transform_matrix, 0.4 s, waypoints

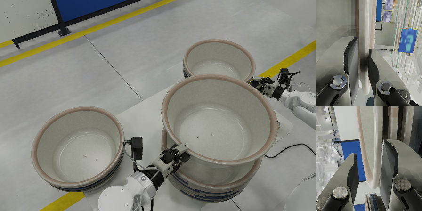R 574 -400 197, 98 14 -13, -13 -2 -99, 20. L 390 178 412, 21 -97 -13, 3 -12 99, 8. Camera 145 430 1043, 51 -35 -78, -56 -83 0
right matrix: 0.144 -0.127 0.981 0.574 -0.990 -0.016 0.143 -0.400 -0.003 -0.992 -0.128 0.197; gripper: 0.020
left matrix: 0.977 0.034 0.210 0.390 0.213 -0.125 -0.969 0.178 -0.007 0.992 -0.129 0.412; gripper: 0.008

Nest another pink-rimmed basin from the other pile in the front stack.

right matrix: 0.144 -0.137 0.980 0.594 -0.990 -0.025 0.142 -0.395 0.005 -0.990 -0.139 0.195
left matrix: 0.978 0.027 0.208 0.383 0.210 -0.127 -0.969 0.181 0.000 0.992 -0.130 0.363; gripper: 0.000
